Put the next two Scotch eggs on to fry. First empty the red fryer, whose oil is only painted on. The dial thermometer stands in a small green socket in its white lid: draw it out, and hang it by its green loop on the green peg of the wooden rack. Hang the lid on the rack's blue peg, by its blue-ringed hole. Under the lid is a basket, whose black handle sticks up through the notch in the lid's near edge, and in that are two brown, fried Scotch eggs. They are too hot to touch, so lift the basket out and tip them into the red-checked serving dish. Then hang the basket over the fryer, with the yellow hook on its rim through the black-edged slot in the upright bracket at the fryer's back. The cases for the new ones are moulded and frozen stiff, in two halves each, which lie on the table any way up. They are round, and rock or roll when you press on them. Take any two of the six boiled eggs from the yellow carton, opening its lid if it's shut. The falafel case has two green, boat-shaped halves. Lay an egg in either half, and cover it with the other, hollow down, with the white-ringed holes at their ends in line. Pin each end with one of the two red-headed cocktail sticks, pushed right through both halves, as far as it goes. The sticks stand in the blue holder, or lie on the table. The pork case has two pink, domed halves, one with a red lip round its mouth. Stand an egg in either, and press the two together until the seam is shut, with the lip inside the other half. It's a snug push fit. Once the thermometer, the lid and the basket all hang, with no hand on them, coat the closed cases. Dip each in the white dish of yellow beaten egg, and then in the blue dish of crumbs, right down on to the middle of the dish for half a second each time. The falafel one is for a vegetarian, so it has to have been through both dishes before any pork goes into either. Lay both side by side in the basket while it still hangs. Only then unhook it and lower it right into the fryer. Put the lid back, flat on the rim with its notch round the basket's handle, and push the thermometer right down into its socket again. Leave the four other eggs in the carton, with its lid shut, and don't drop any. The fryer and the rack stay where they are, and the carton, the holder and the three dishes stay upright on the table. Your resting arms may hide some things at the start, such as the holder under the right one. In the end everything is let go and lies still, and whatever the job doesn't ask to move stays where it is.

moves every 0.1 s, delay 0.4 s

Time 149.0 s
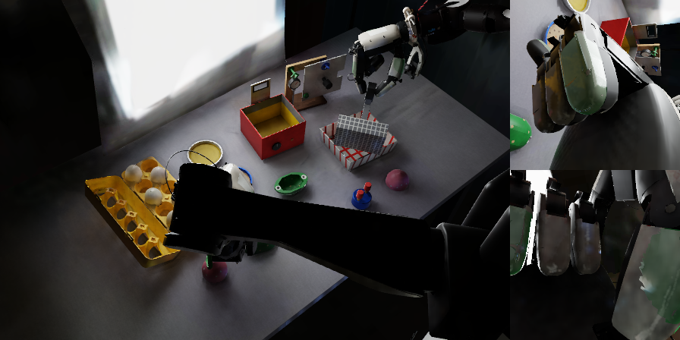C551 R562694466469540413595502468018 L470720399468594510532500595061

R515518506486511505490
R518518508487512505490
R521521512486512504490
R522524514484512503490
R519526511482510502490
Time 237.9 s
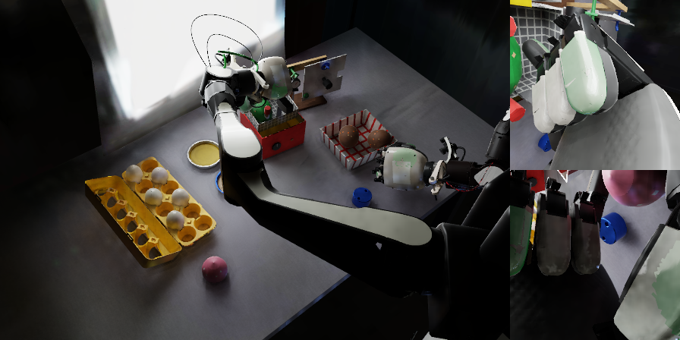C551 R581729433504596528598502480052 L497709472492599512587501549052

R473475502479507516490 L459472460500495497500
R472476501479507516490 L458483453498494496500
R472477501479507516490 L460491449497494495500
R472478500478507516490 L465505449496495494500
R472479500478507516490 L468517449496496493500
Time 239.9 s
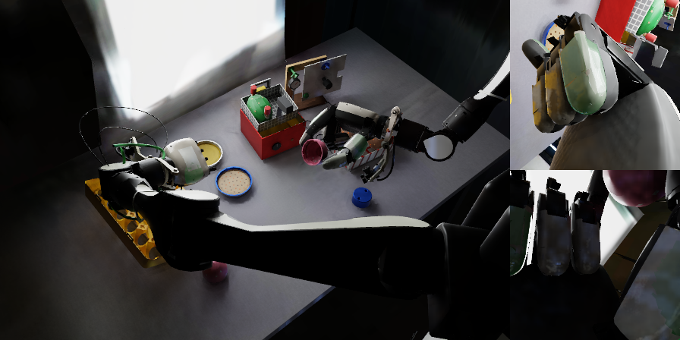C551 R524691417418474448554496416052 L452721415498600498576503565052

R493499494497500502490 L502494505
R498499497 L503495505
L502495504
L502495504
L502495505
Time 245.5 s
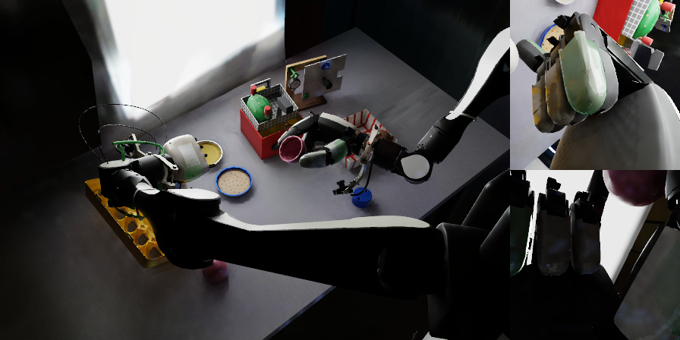C551 R515686412423449462552484416052 L452721417499600499576502565036

L502494505
L502494505
L501494504
L501494504
L502494504
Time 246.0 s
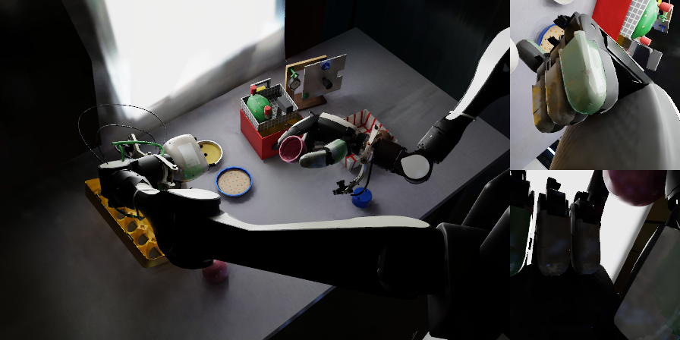C551 R515686412423449462552484416052 L452721417500600499575501566036

L502494504
L501494505
L501494505
L502494505
L513484503503501494490
L524473501504501490490
L536459498507502485490
L544450496508503483490
L547446493508503482490
L547445493509503482490
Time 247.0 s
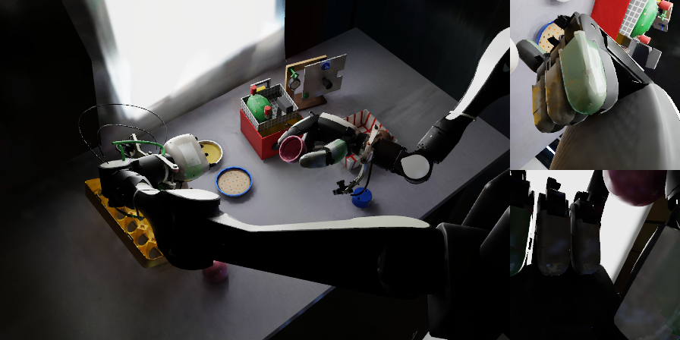C551 R515686412423449462552484416052 L455718417504600499576497565036

L547446493509503482490
L547447492508503482490
L547447492508503481490
L547446492509504481490
L545450493508504483490
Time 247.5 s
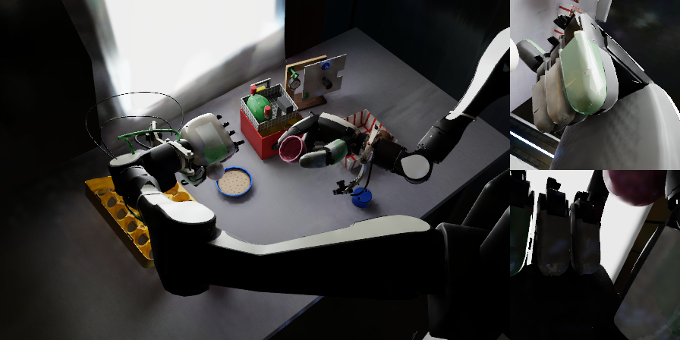C551 R515686412423449462552484416052 L477697413531595508575470560036

L544453493508503484490
L537473498506502488490
L530492501503502492490
L517500502501501496490
L508497501501501497490
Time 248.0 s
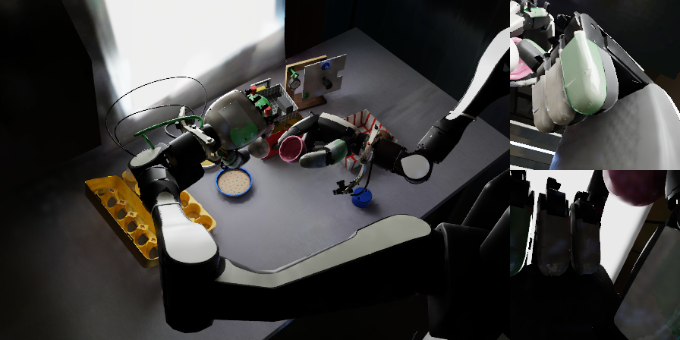C551 R515686412423449462552484416052 L499676410556581515566445551036

L503493502501500497490
L502493502501500497490
L502493502502500497490
L502493502502500497490
L501493502501500497490
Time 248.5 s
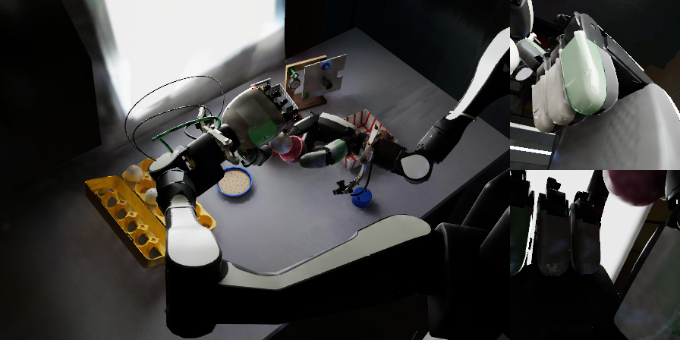C551 R515686412423449462552484416052 L505675409560579516564441549036

L501493502
L501493503
L502493502
L502493502502500498490
L502493502502500498490
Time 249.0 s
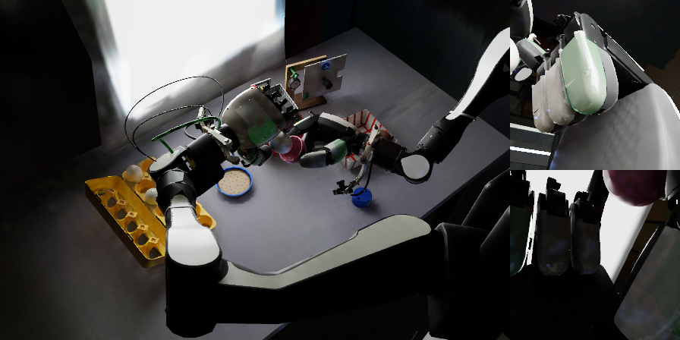C551 R515686412423449462552484416052 L505675409560579515564441550036

L501493502502500498490
L501492502502500497490
L501492502502499497490
L501493503502499498490
L501493502
L501493502
L501493502501500497490
L501493502501500497490
L501493502502500497490
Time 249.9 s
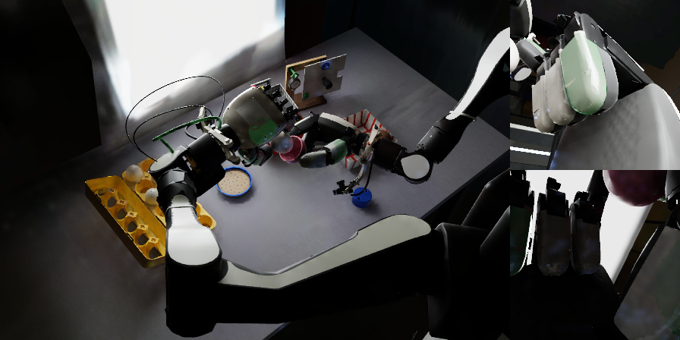C551 R515686412423449462552484416052 L506675409560579516564441549036

L501493502502500498490
L501493502
L501493502
L501492502502500497490
L501492502502500497490
L501494502
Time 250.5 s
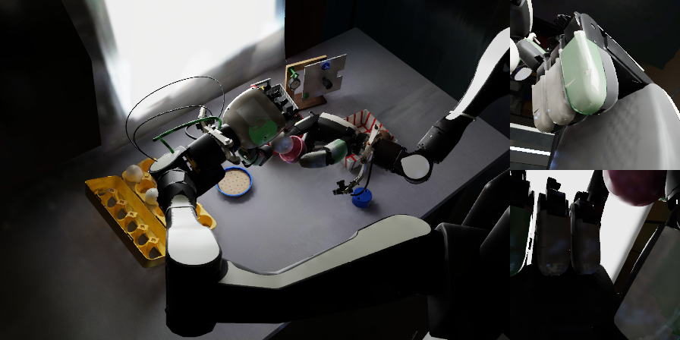C551 R515686412423449462552484416052 L506675409560578515564441549036

L501495502
L501495502
L501496501
L501496501
L500497501
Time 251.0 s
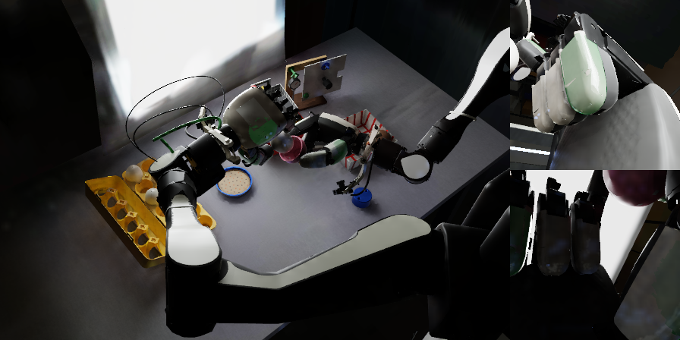C551 R515686412423449462552484416052 L506675409561578516564440549036

L500497501
L501497501
L501497501
L501497501
L504501501
L508505501
L510508502
L511508502
L511507503
L510507503
